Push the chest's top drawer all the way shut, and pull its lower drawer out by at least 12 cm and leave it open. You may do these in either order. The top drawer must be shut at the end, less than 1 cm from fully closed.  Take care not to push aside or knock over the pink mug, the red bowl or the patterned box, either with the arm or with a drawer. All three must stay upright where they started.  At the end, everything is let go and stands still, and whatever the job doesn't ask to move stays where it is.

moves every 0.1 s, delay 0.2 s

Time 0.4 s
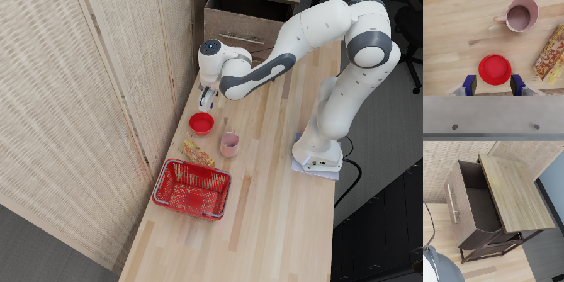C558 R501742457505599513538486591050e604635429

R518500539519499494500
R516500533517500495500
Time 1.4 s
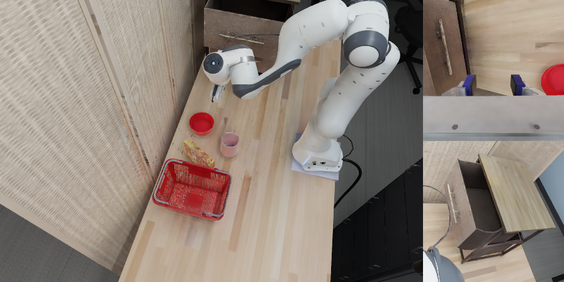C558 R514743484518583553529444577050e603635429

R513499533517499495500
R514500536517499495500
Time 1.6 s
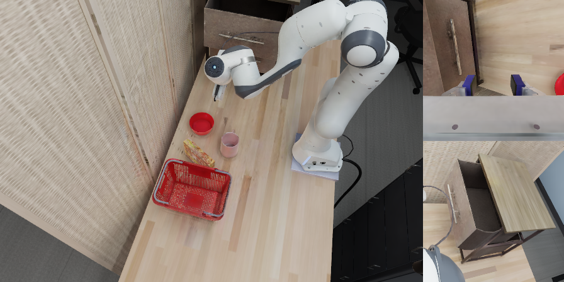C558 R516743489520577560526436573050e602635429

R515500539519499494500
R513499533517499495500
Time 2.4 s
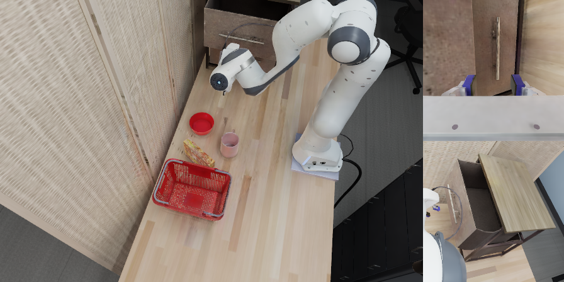C558 R524742510525549583514413547050e595636433

R510501539510500498500
R507500538505500500500
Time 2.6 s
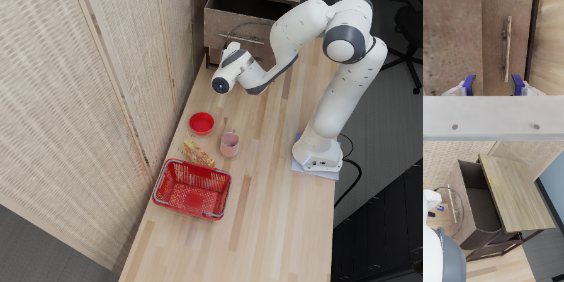C558 R526742516526540588510408539050e593637435

R506497539
R504497538
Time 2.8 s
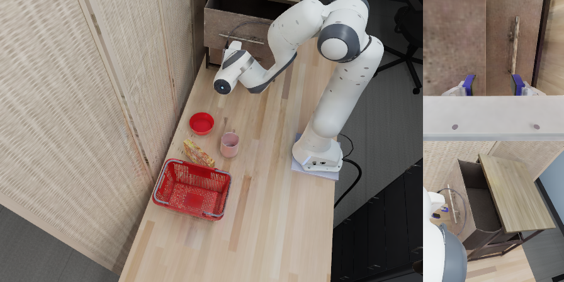C558 R529743521527536589509407535050e591637437

R505498539
R506498541
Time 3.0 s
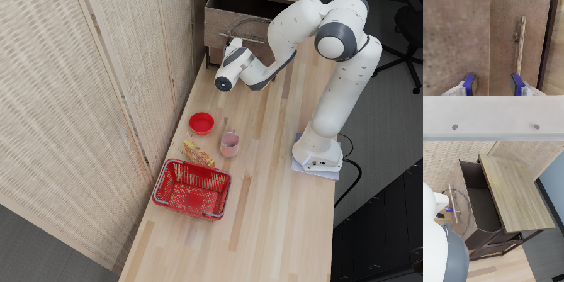C558 R530743525527535590508406534050e590638438

R507498542
R507498543
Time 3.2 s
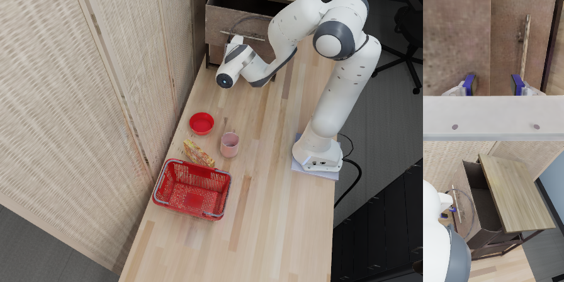C558 R531743529527535590509406534050e590638439

R507499543
R507499542
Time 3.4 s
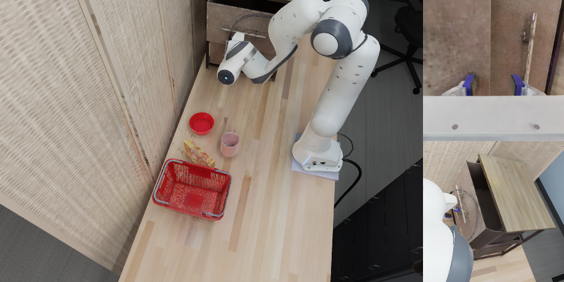C558 R532743534526535590509406534050e589638441

R506499539
R505499534
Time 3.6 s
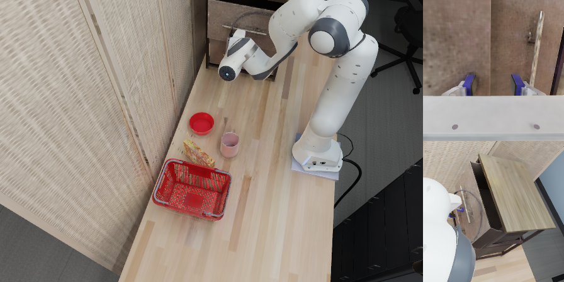C558 R534743539526535590509406534050e589639443

R504498529
R503498526
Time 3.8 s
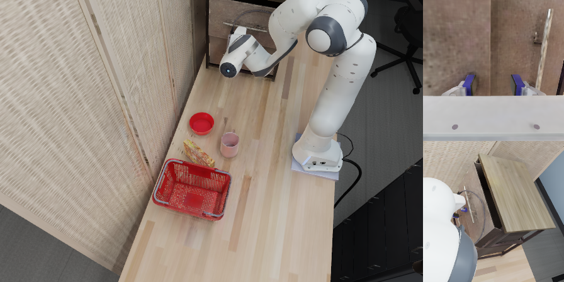C558 R535743543527535590509406533050e588639444

R502498523
R502498521
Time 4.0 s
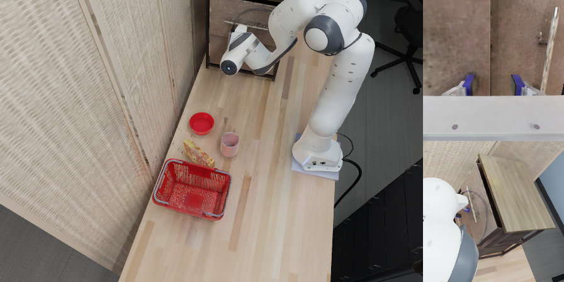C558 R536743546527535590510406533050e588640445

R501498518
R501498518
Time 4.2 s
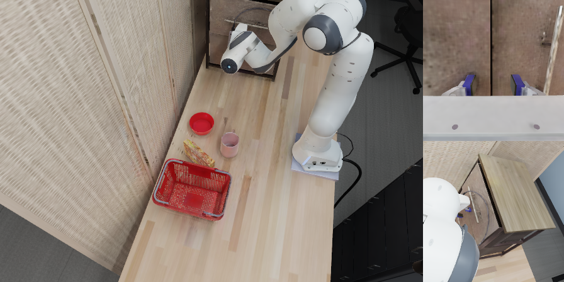C558 R536743548527535590510406533050e587640446

R501498518
R502498519
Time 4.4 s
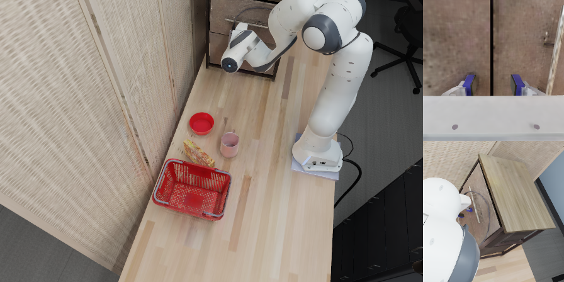C558 R537743550527535590510406533050e587640447

R501498517
R500498515
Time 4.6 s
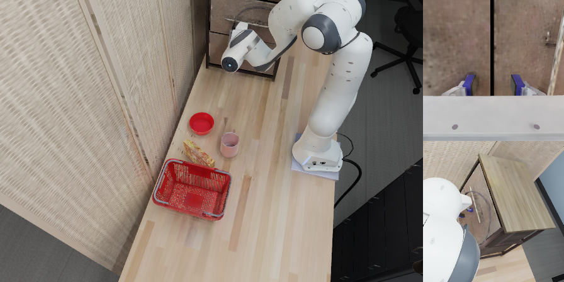C558 R537743551527535590510406533050e587640447

R500498512
R500498511
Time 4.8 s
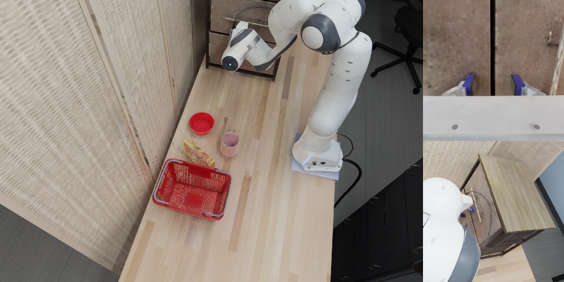C558 R537743552527535590510406533050e587640447

R500498511
R500498511
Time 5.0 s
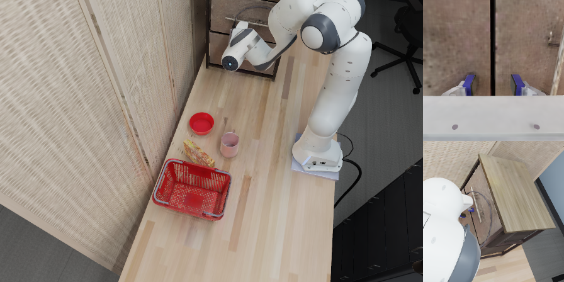C558 R537743552527535590510406533050e587640448

R500498511
R500498511
R500498511
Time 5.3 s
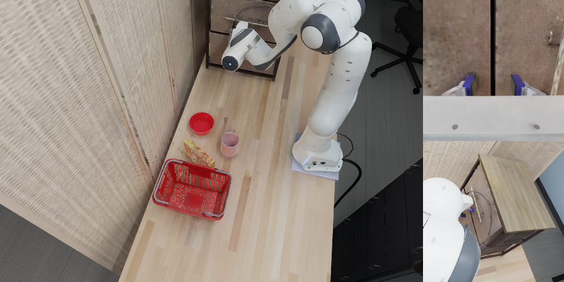C558 R537743552527535590510406533050e587640448

R501498511
R501498510
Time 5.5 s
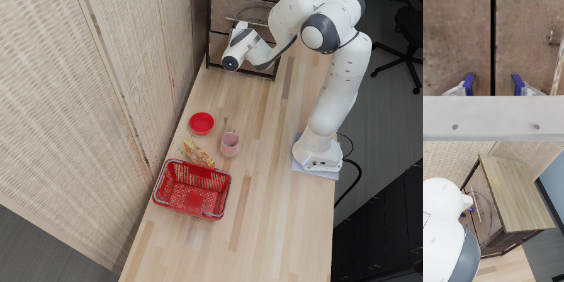C558 R537743552526535590510406533050e587640448

R501498510
R498501496
R495504482
R495505480
R492514470
R491522462
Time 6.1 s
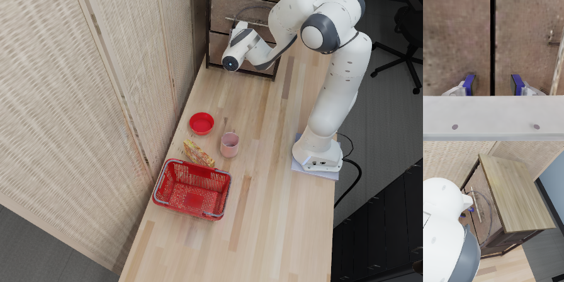C558 R536743551526535590509406534050e587641448

R493521466
R495529469
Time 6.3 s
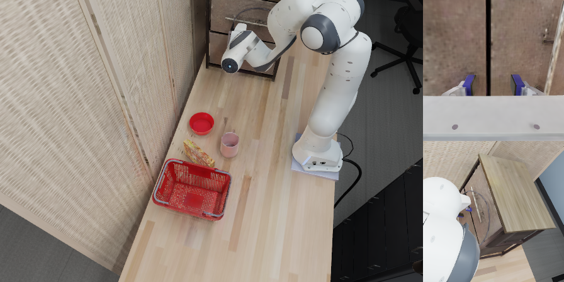C558 R535745549525535590509406534050e586641447

R497536473
R499533478500503500500
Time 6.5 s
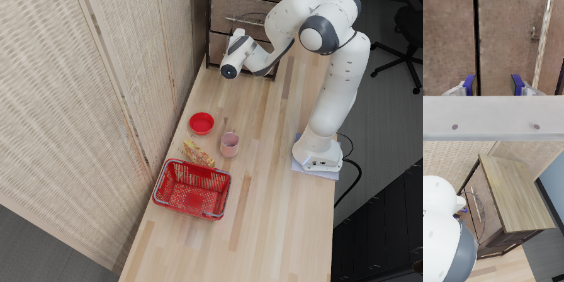C558 R533748545524534591508406533050e584641447

R501538487500503500500
R502539494
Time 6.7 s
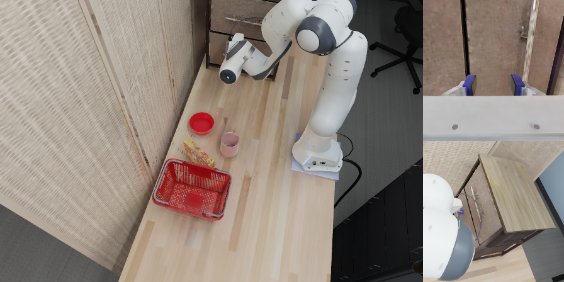C558 R532753542524535591508406534050e581642448

R501530499
R500526508
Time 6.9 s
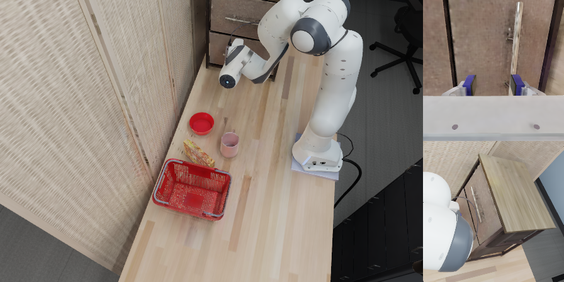C558 R533759541524535590508407535050e578644450

R500520514
R502515516
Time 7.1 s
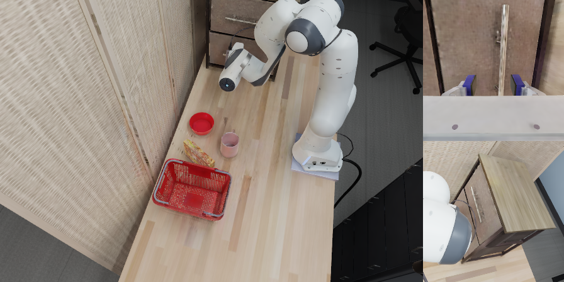C558 R534764541526536590508407535050e575646452

R503512516
R503510514
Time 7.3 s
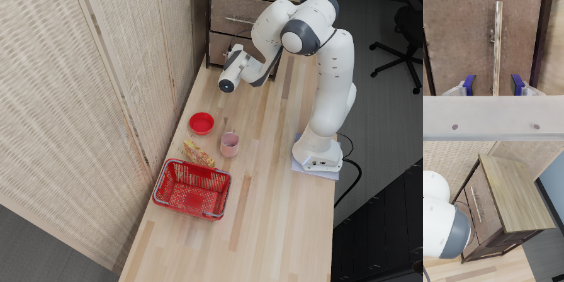C558 R534767543526535590508407535050e573648454

R501508511
R500507509
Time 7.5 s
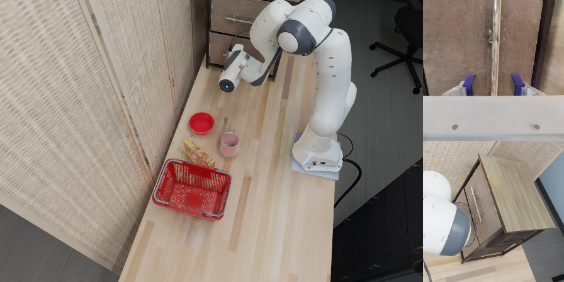C558 R535769546527535590508406534050e571650456

R500505507
R500505506
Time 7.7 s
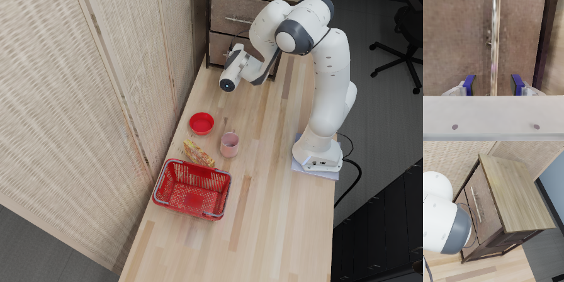C558 R535770548527534590508406534050e570651457

R500504506
R500504506
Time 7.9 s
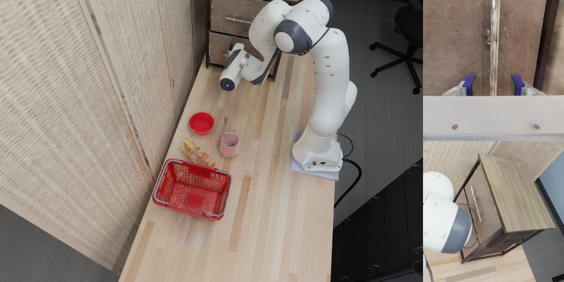C558 R536771549527534590508406534050e570652458

R500503504
R499503501
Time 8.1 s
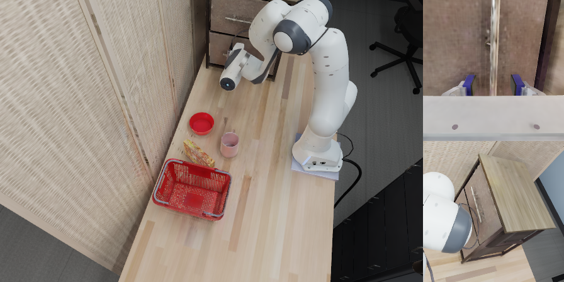C558 R536771550527534590508406534050e569652459

R498502499
R498501498
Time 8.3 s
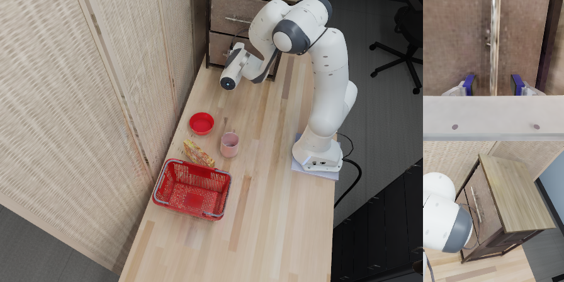C558 R536772552527534590508406534050e569653459

R498500497
R498500497
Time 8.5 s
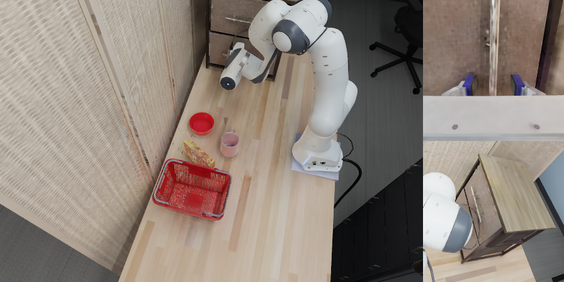C558 R536772552527534590508406534050e569653460

R498500497
R498500497
R498500497
R498500497
R499500497
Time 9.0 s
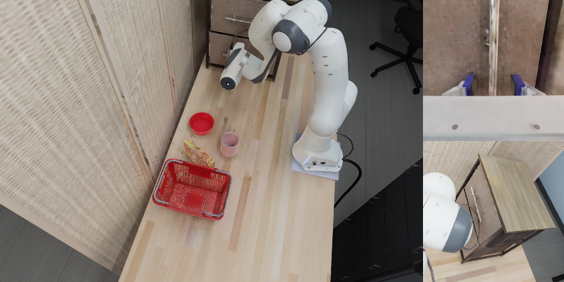C558 R536772552527534590508406534050e569653460

R499500498
R499500498
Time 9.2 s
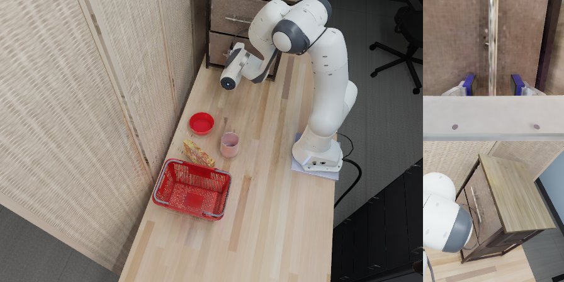C558 R536772552526535590509406533050e569653460

R500500498
R500500498500500500460
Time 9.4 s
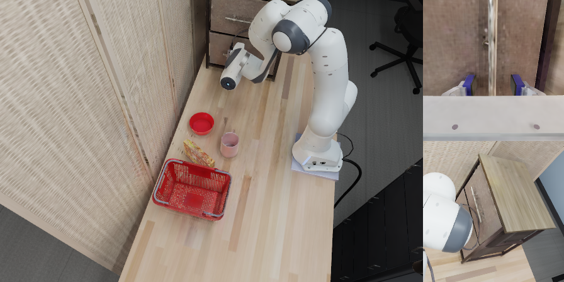C558 R536772552526535590509406533050e569653460

R500500498500500500460
R500500498500500500464
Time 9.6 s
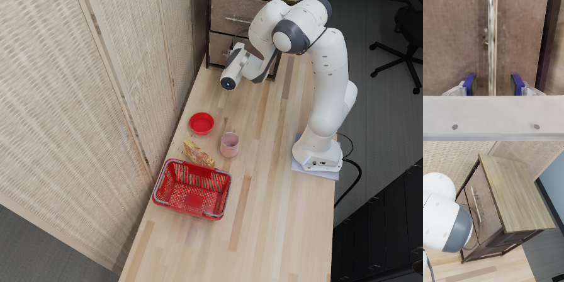C558 R536772552526535590509406533043e569653460

R500500498500500500484
R500501497500500500491
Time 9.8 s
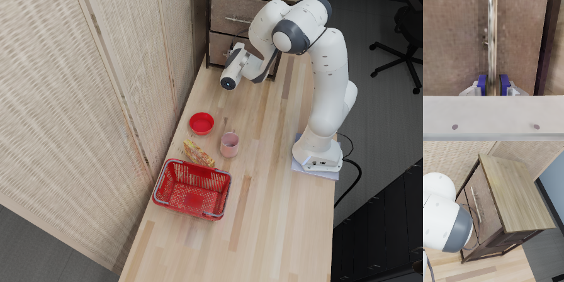C558 R536772552526534590510406533013e569653460

R500501497500500500491
R500501497500500500491
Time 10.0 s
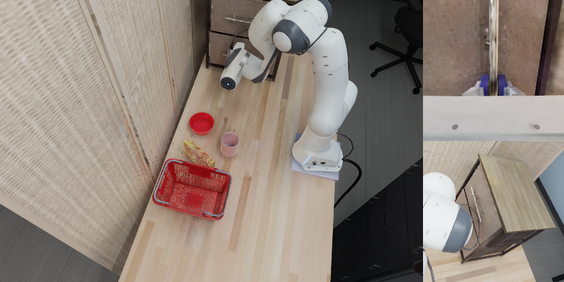C558 R536772552526534590510406533010e569653460

R498501489
R495501482
R492501468
R488501455
R485501442
R483501434
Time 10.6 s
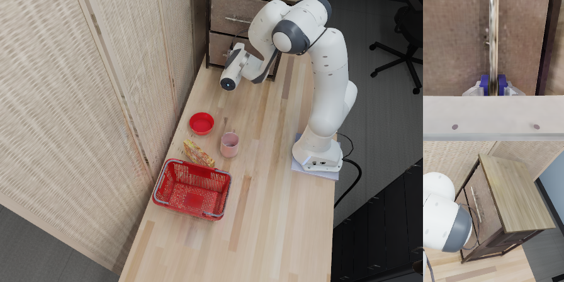C558 R536772551526533591510406532010e569653459

R485501445
R485501445
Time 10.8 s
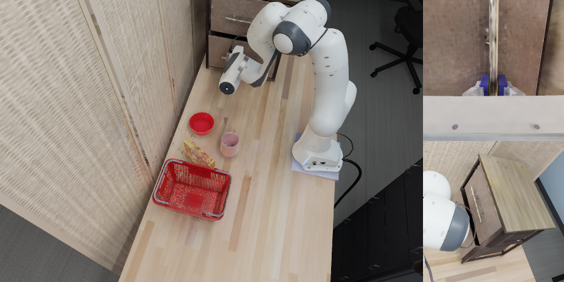C558 R534771545526532591509405531010e568652457

R485501447
R487501455
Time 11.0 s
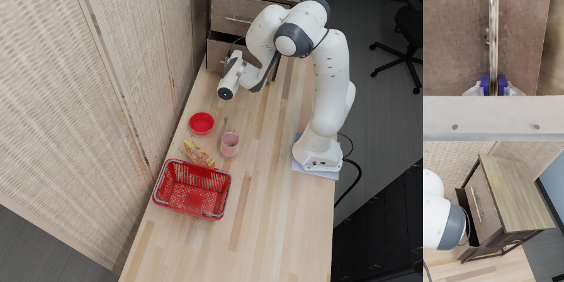C558 R532771538526532591509405531010e568651454

R487501455
R487501458
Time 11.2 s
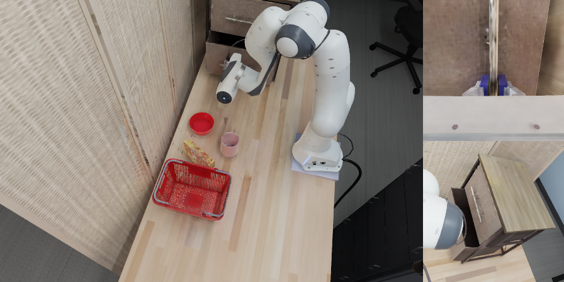C558 R531771533526532591509405531010e568650452

R488501460
R488501462
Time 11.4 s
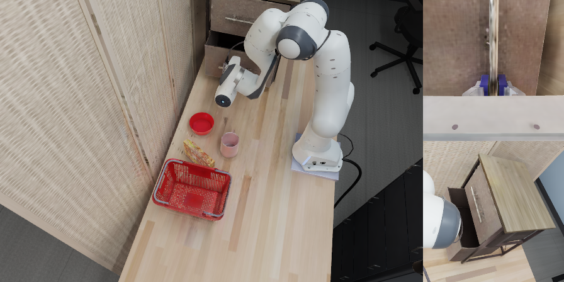C558 R530771529526532591509405531010e568650450

R490501468
R491501471
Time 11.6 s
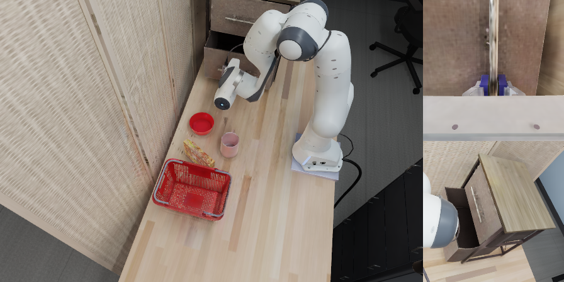C558 R529771525526532591509405531010e567649449

R491501474
R491501475
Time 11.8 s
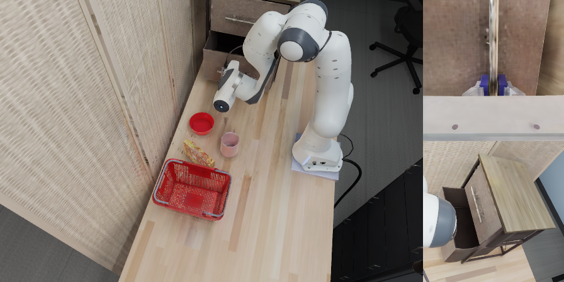C558 R528771522526532591509405531010e567649448

R491501475
R491501475
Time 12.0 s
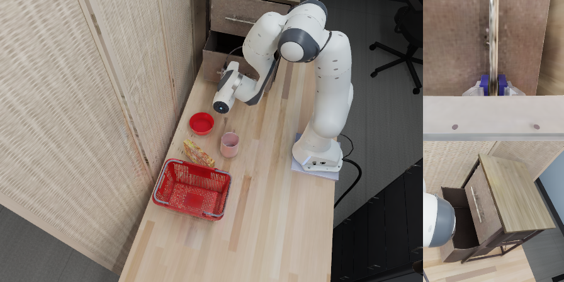C558 R528771521526532591509405531010e567649448

R491501474
R492501477
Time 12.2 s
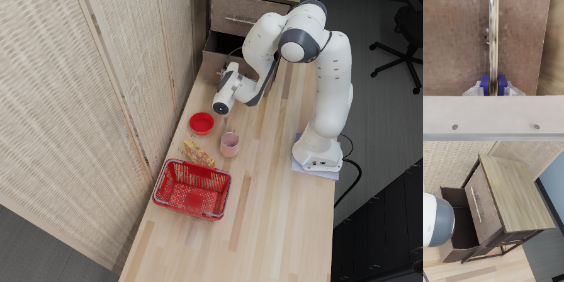C558 R527771520526532591509405531010e567649447

R493501480
R493501483
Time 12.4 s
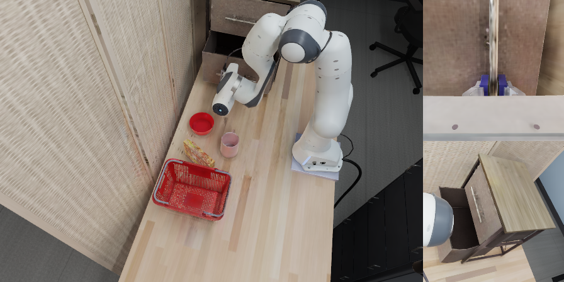C558 R527771518526532591509405531010e567649447

R494501484
R494501484
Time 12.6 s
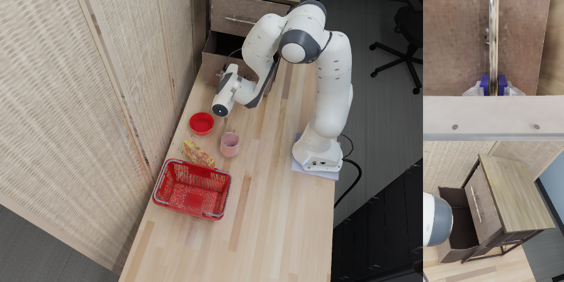C558 R527771517526532591509405531010e567649446

R494501484
R494501484
R494501484
R494501484
R494501484497500500540
R493501483497500500540
R494498482498500500540
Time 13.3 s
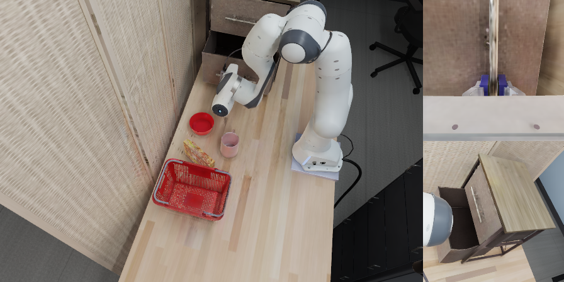C558 R527772517526532591509405531014e567649446

R499495485499502499540
R502488485499503499527
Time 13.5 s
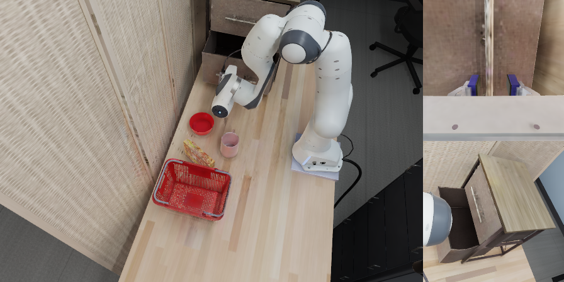C558 R524772515524534591509406532045e567649446

R503481483499504499512
R503468481499504499500
